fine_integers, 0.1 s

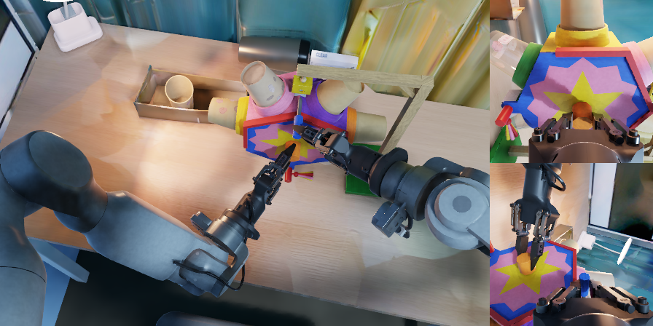R 532 -33 333, 51 75 -43, -3 51 86, 15. L 553 -28 203, 91 -41 1, 0 1 100, 30. Camera 120 -13 1089, 40 7 -91, 18 -98 0
53179,-3308,33286,3226,22948,13198,1536,55302,-2769,20339,13691,8888,8850,2962

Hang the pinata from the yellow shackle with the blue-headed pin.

54272,-3206,33566,3150,22923,13164,0,55290,-2762,20337,13692,8902,8845,0
